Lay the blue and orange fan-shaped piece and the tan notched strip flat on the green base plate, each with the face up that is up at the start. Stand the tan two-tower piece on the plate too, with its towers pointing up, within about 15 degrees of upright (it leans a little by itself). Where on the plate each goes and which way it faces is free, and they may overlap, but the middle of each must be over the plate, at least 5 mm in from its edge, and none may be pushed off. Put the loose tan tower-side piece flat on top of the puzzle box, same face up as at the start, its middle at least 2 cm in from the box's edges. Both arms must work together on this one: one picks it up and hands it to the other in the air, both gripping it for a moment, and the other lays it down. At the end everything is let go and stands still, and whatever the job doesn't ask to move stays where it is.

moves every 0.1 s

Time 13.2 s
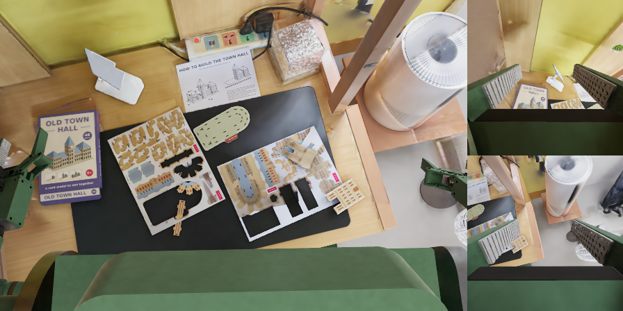C575 R610726309496583556600504500086e627677190 L391724324498536593594469514086e408670171

R494502502500499501500e500502502
R476506508500495503500e500507510
R452510515500490506500e501513520
R430512519501486508500e501518529
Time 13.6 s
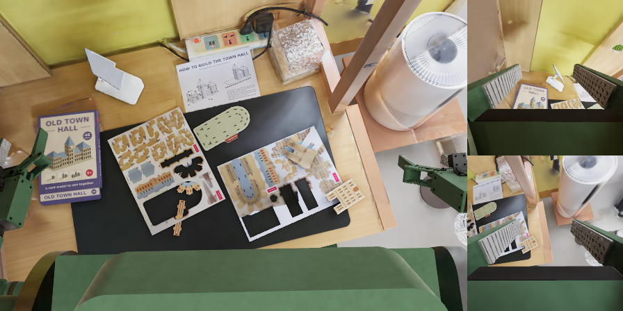C575 R595730313485582555599511511086e627681197 L391724324498536593594469514086e408670171

R413514519501482509500e500520537
R402515515500478509500e500522548
R396515510499476508500e500521557
R397517502499474505500e499518564
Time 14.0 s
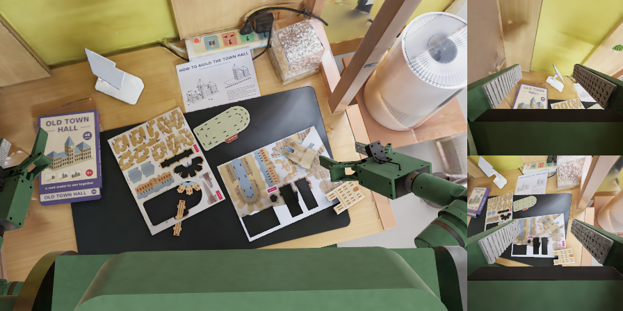C575 R551737316457579543587524543086e626689218 L391724324498536593594469514086e408670171

R405520494498473502500e499513567
R420526489498473499500e498506571
R439532488498475495500e499499571
R461540490497478491500e498493571
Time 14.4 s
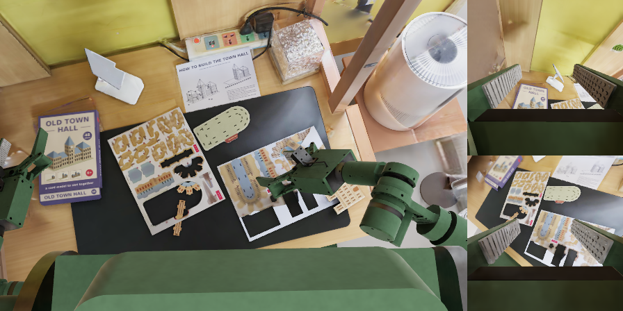C575 R519750310447582520565524572086e625691247 L391724324498536593594469514086e408670171

R483544498498481489500e498486568
R504545508499485486500e498481564
R521544518499489484500e497477559
R533538529500493484500e497474552
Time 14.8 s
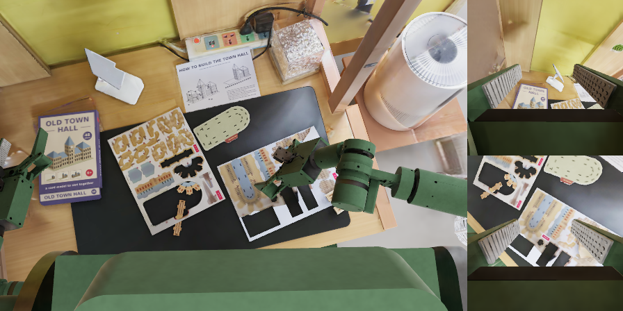C575 R520767312460591509554515583086e623684271 L391724324498536593594469514086e408670171

R541531535501496485500e498474544
R543522538502498487500e499475536
R539514536502500489500e499479528
R530508528502500492500e499484520
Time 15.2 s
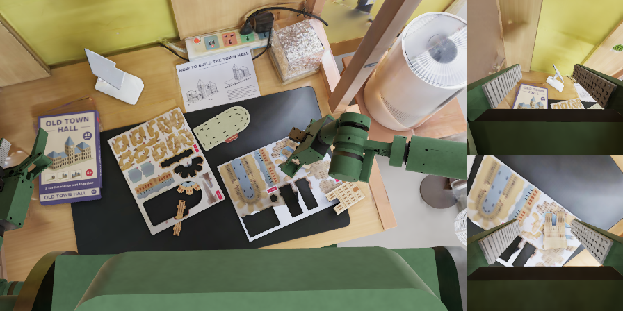C575 R538778328480597510553502585086e622674288 L391724324498536593594469514086e408670171

R517504517501500496500e500490511
R507501507e500496504
R502500502
hold
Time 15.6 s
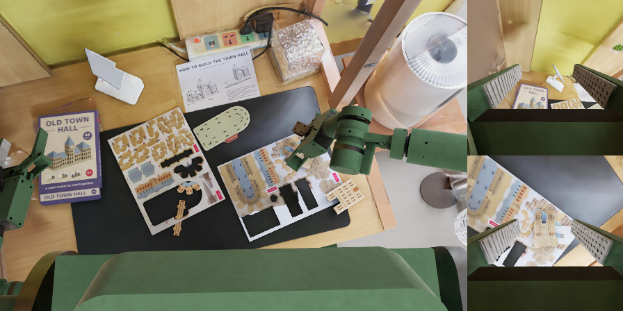C575 R541779331482598511553500585086e621672290 L391724324498536593594469514086e408670171

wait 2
R501503500500500499476
R501505499500501499476
R500505499500501500482
R500506499e502488512
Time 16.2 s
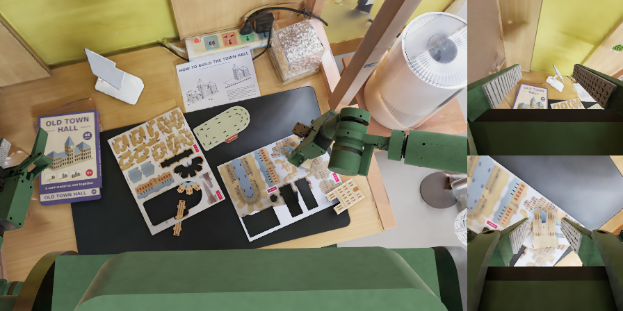C575 R541781331482598511554500584057e621672290 L391724324498536593594469514086e408670171

R500505499500500500506e502484516
R503502502
R501503501
R500504500e499490509
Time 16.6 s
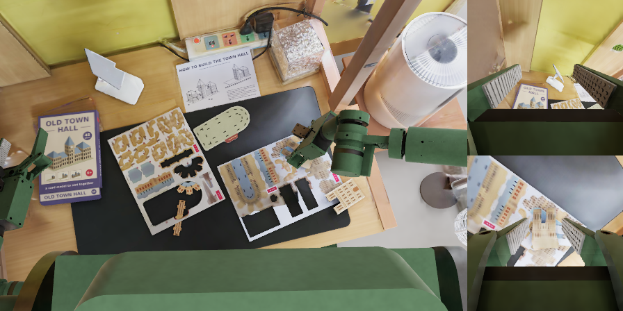C575 R541783331482598511554500584060e620668294 L391724324498536593594469514086e408670171

R500503500e498488512
R501502502
R500502501
R500502500
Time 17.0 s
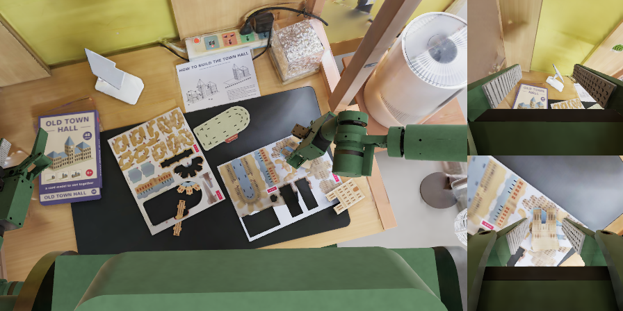C575 R541784331483598511553500585060e619665297 L391724324498536593594469514086e408670171

R500503500e498492507
R500503500e497491509
R501502502
R499502501
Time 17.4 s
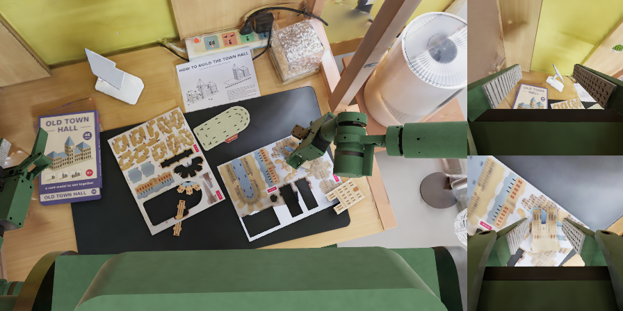C575 R541785331483598511553500584060e618663299 L391724324498536593594469514086e408670171

R499502500
R500502500
R500502500
R500503500e498495505
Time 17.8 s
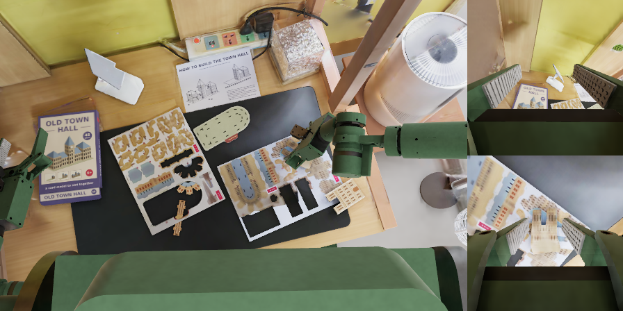C575 R541786331483598511553500584060e618663299 L391724324498536593594469514086e408670171

R500502500e498494506
hold
hold
hold
hold
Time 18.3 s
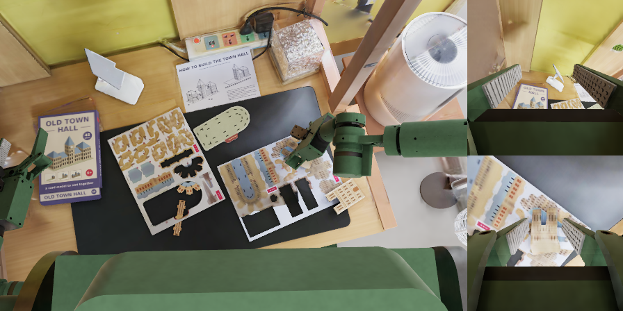C575 R541786332483598511553500585060e617662300 L391724324498536593594469514086e408670171

R500500500500500500478
R500500500500500500478
R500500500500500500483
R500500500500500500493
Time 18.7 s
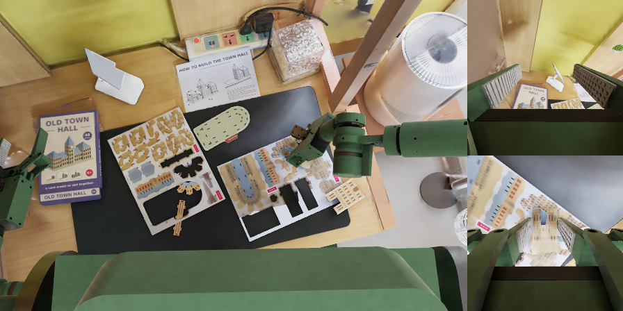C575 R541786332483598511553500585046e617662300 L391724324498536593594469514086e408670171

R500500500500500500493
R500500500500500500493
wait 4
R500494500
R500488500
R500486501
R500487501
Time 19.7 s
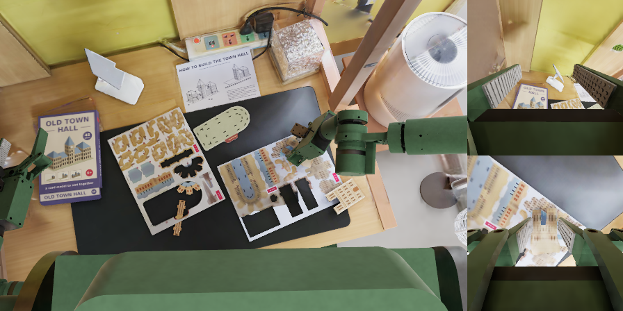C575 R540781331483598511553500585046e619660301 L391724324498536593594469514086e408670171

R500493501
hold
hold
hold
R500500500500501500490e501501499
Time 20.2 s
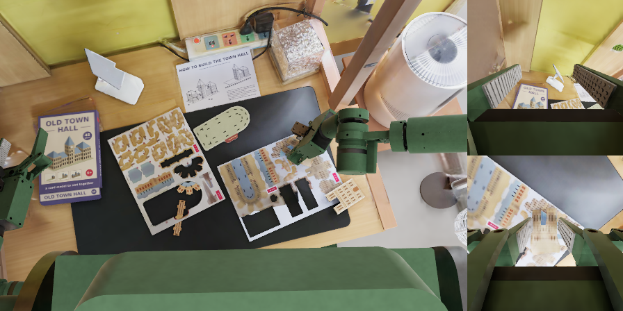C575 R540780332483598511554500584046e619659301 L391724324498536593594469514086e408670171

R499499500500503500490e499501499
R498499500500505500490e497501500
R497498502499508500490e495502500
R496496502499511499490e493502500
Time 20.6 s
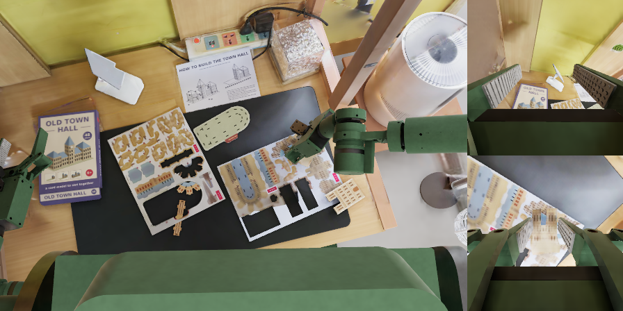C575 R540779332484598512562500578046e618660301 L391724324498536593594469514086e408670171

R494495502499513499490e491503500
R493495502499514499490e490503500
R493494502499517499490e489503500
R492493502499519500490e489503500
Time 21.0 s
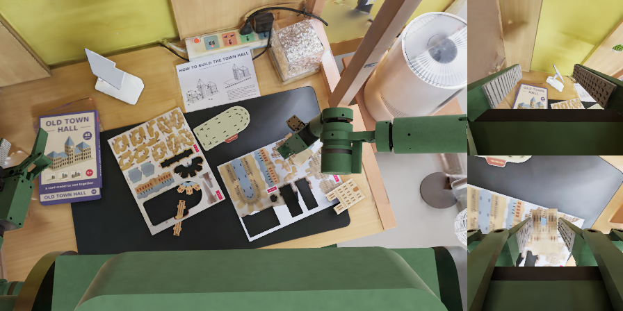C575 R537777333489598514579500561046e613661301 L391724324498536593594469514086e408670171

R492492502499520500490e488503499
R492492501499521499490e486503499
R492491501499522500490e485503499
R492490500499523500490e486504498
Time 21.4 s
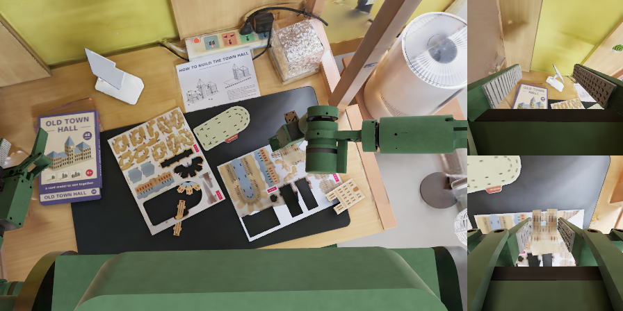C575 R534773334495599515595500531045e607662300 L391724324498536593594469514086e408670171

R492490500500524499490e484504498
R491489499500524500490e484503498
R492488498500524500490e485503498
R493488497500525500490e484503497
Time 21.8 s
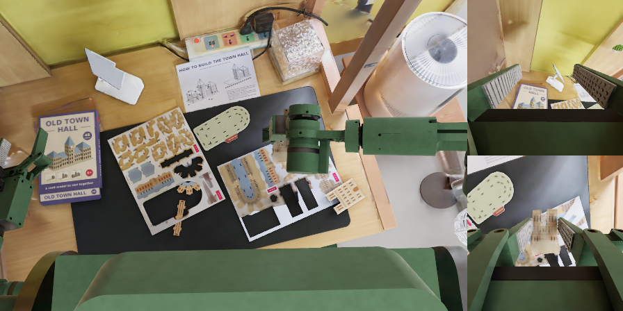C575 R532768333501599516600500493045e601664299 L391724324498536593594469514086e408670171

R493489496501525500490e485503497
R493489495501524500490e485503497
R494488495501523500490e485502496
R495489495501522500490e486502496
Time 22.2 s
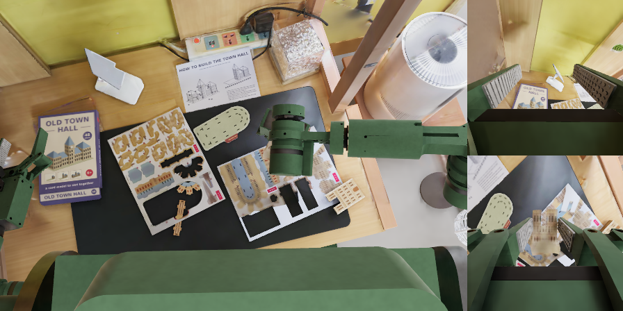C575 R530763331507599515591500458045e594665298 L391724324498536593594469514086e408670171

R495490494501521500490e486502496
R496490494501520500490e487501496
R496490494501518500490e488501497
R497491494502517499490e489501497
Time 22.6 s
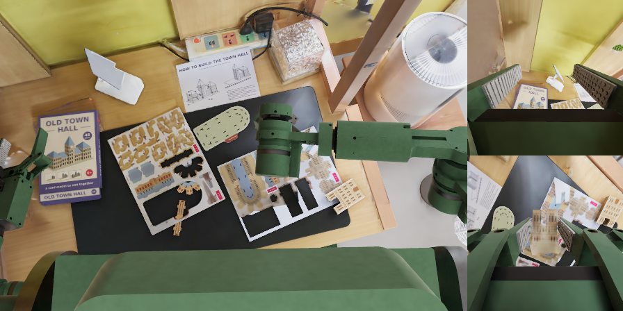C575 R528759329512598514574500433045e590665296 L391724324498536593594469514086e408670171

R497493495502515499490e490501497
R498494495501512500490e493501497
R499495496500509500490e495501498
R499496497500507500490e496500498
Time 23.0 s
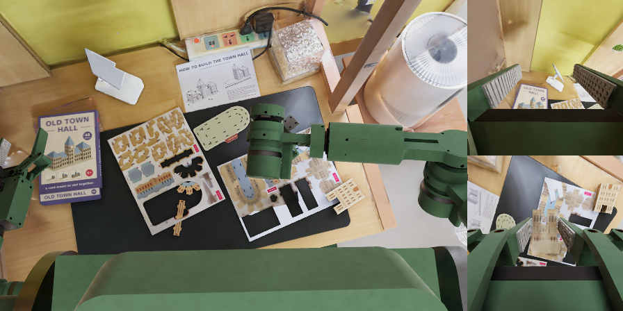C575 R528756327515598513562501421045e586665295 L391724324498536593594469514086e408670171

R499498498501504500490e498500499
Re499500499
hold
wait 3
L508507502499501500500e501503503
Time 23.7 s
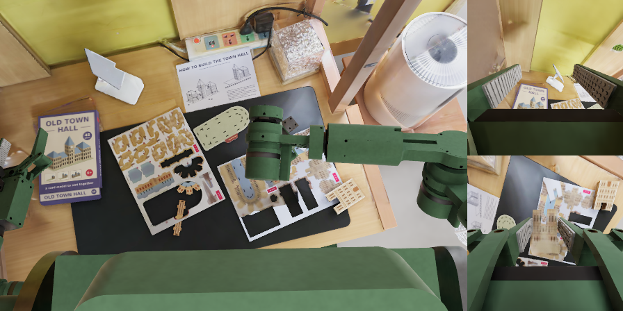C575 R528756327516598514560502420045e586665295 L392724324498536593594469514086e409671172

L532525506495505500500e504511510
L565544512491511501500e508520521
L599552515490519502500e511527531
L630549514490526503500e514531539
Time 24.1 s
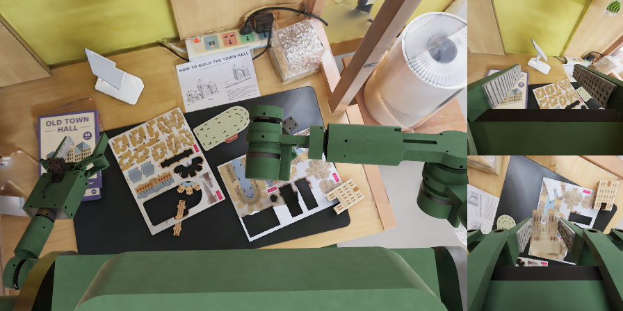C575 R528756327516598514560502420045e586666295 L426744329517549585596473496086e412679182

L651538507491533505500e517531546
L658523497495539509500e518528550
L650508486500540511500e518523551
L630499477504539513500e517517548
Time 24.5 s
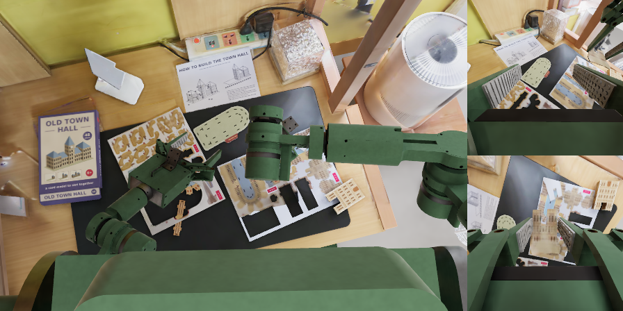C575 R528756327516598514560502420045e586666295 L491754326552560561582486444086e419690202

L602496473506535513500e515512542
L571495476506528511500e511507533
L538496486504516507500e507504520
L513497496502505502500e502501507
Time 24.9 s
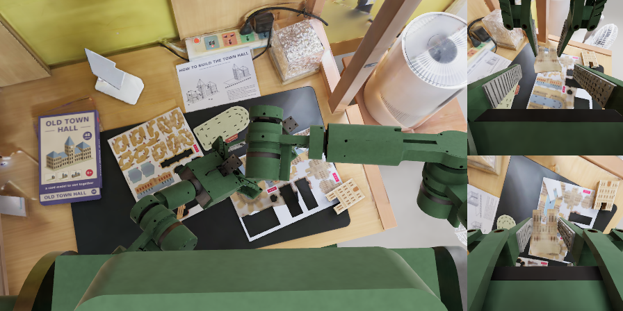C575 R528756327516598514560502420045e586666295 L517752318561564546560500420086e423693215

L503499499
hold
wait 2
L501502501500500500481
L502503502500500500481
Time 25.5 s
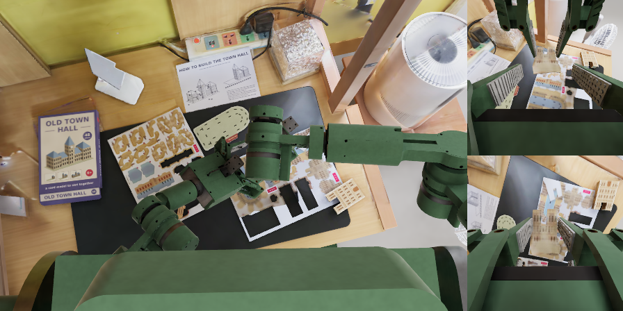C575 R528756327516598514560502420045e586666295 L517753318562564546559500420074e423693215

L503502502500500500485
L503502501
L502502501500499500505
L501501501
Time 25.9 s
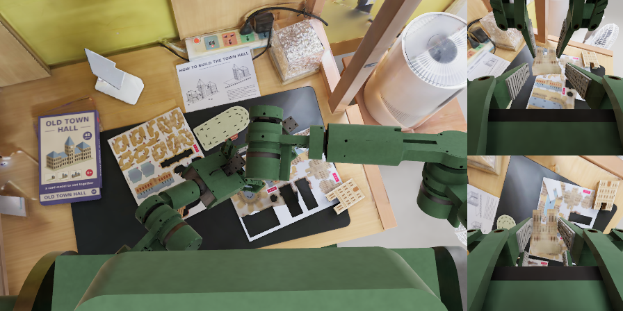C575 R528756327516598514560502420045e586666295 L518753319561564546560500420065e424693215

L501501501
L501502501
L502502501
L502501501
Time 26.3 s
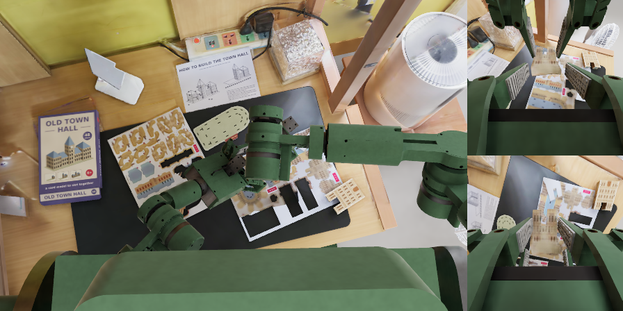C575 R528756327516598514560502420045e586666295 L519754319561564546560500420065e425693216

L501501502
L501501502
L502501501
L502502501
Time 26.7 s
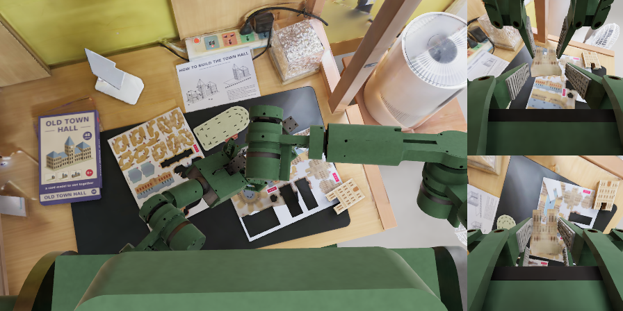C575 R528756327516598514560502420045e586666295 L520755320561564546560500420065e425693216

L501502502
L501501502
L501501501
hold
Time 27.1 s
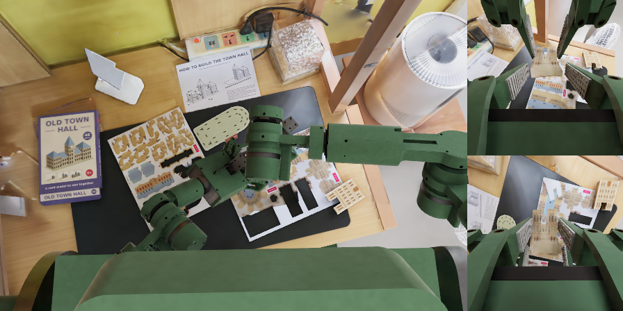C575 R528756327516598514560502420045e586666295 L520755320561564546560500420065e426693217

hold
hold
hold
L500500500500500500480
L500500500500500500480
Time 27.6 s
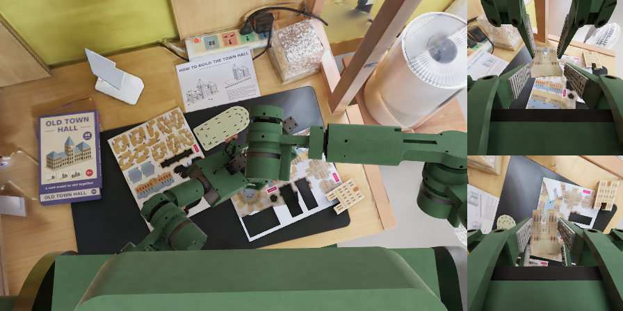C575 R528756327516598514560502420045e586666295 L520755320561564546560500420056e426693217

L500500500500500500484
L500500500500500500494
L500500500500500500494
L500500500500500500494
L500500500500500500504
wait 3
R500500500500500500540
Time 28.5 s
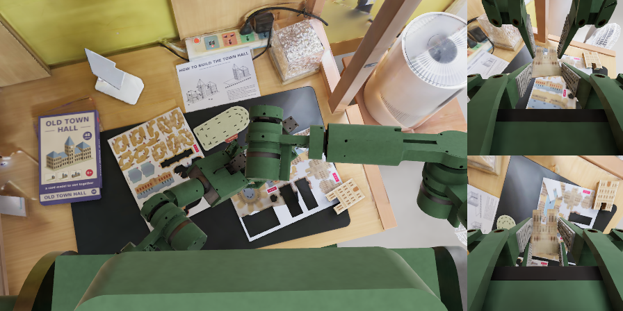C575 R528756327516598514560502420048e586666295 L520755320561564546560500420051e426693217

R500500500500500500540
R500500500500500500533
R500500500500500500514
hold
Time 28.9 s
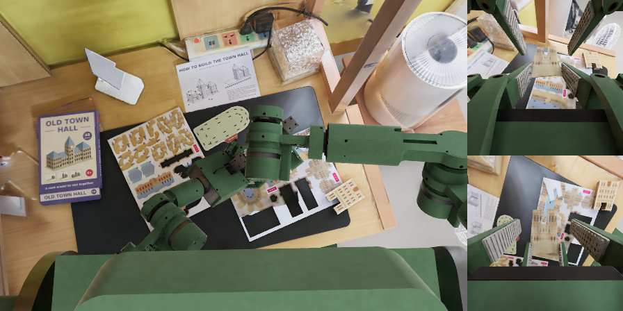C575 R528756327516598514560502420083e586665295 L520755320561564546560500420051e426693217

hold
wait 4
R503494502
R505489504
R506488505
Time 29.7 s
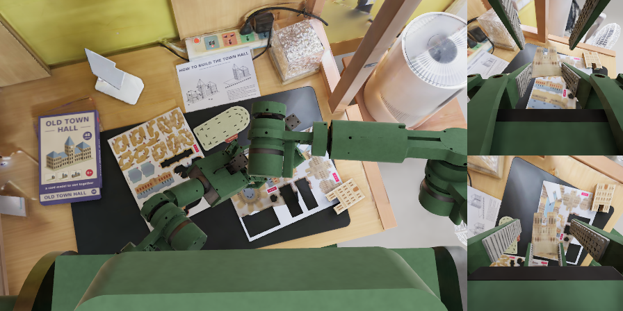C575 R529753328516598514560502420083e587665296 L520755320561564546560500420051e426693217

R505490504
R503495502
hold
hold
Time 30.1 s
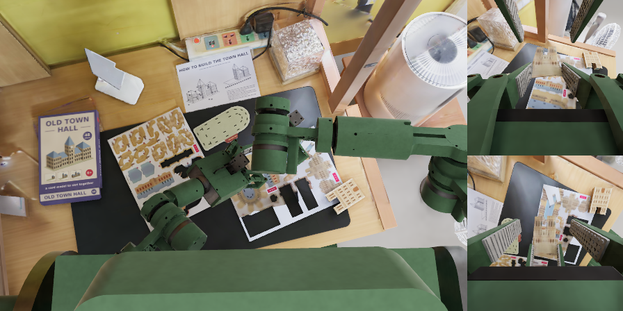C575 R530751328516598514560502420083e589664297 L520755320561564546560500420051e425693216

hold
L493504503499498499500e497500499
L470513510497491499500e493500492
L439525517495483498500e488499483
L410535520494476498500e484497476
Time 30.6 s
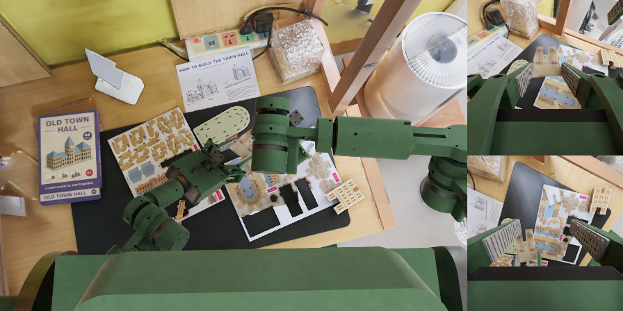C575 R530751328516598514560502420083e589664297 L501763326553565554574495433051e422692212

L384540519494471499500e481495472
L364537513496469500500e479493469
L351528504498468502500e479490467
L349516495500470503500e480488468
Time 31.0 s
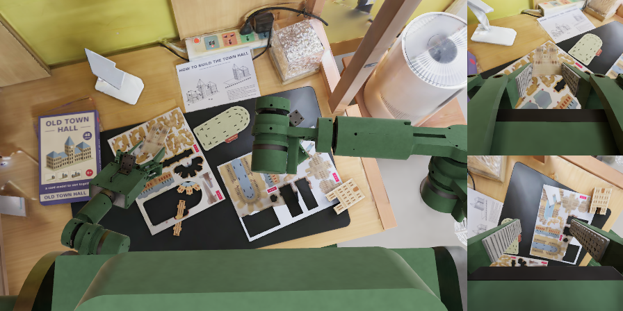C575 R530751328516598514560502420083e589664297 L441776329524567570596492475051e414689199

L358504489503475505500e482487471
L378494486504480506500e485488476
L408489486504485505500e488490482
L447491491502492503500e493494489
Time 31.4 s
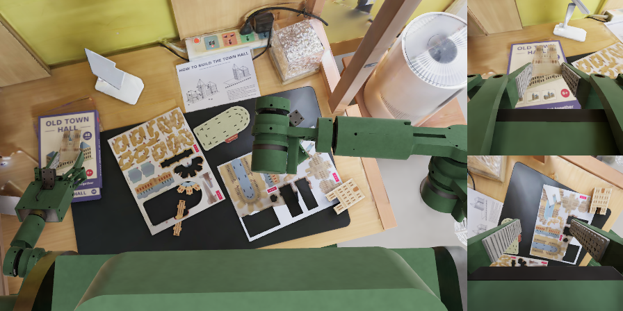C575 R530751328516598514560502420083e589664297 L395773323499564577600500501051e408685189

L481497496e498498497
L497499500
hold
hold
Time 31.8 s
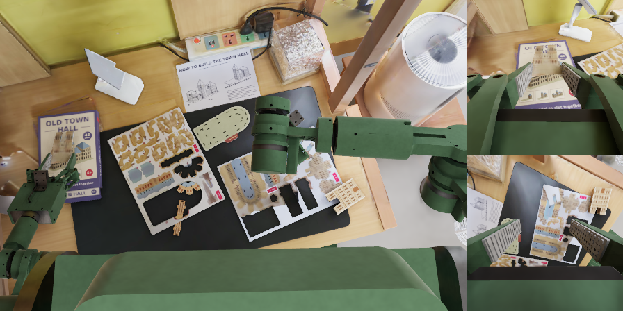C575 R530751328516598514560502420083e589664297 L392773323498564577600500503051e408684189

hold
L500503500
L500506500
L500506500
L500505500
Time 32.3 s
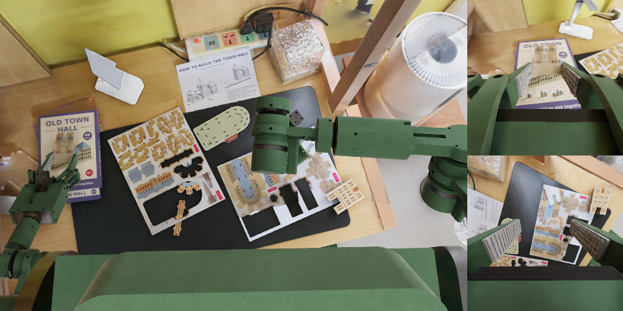C575 R530751328516598514560502420083e589664297 L393775323498564577600500502051e408685190

L500504500
L500504500
L499504500
L499504500499500501500
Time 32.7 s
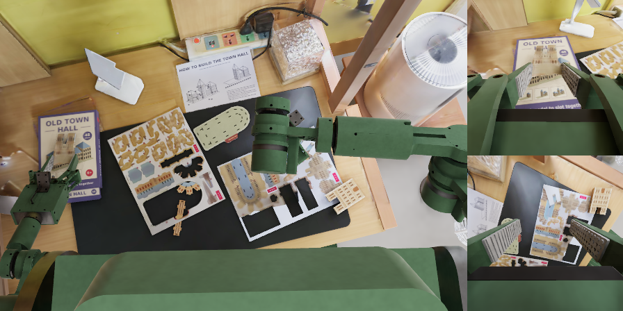C575 R530751328516598514560502420083e589664297 L392776323498565576600501502051e408685190

L500503500
L501502500
L500503500
L500503500
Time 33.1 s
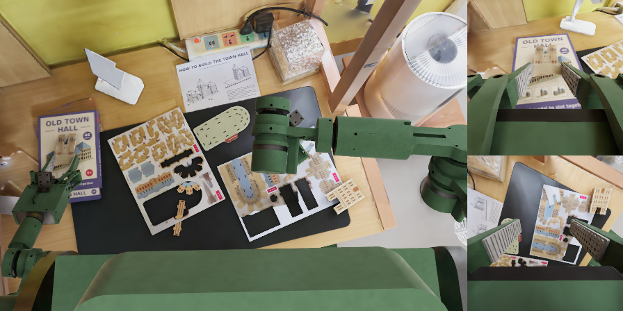C575 R530751328516598514560502420083e589664297 L392778323497565576600501502051e409685191

L500502500
L500502500
L500502500
L500502500
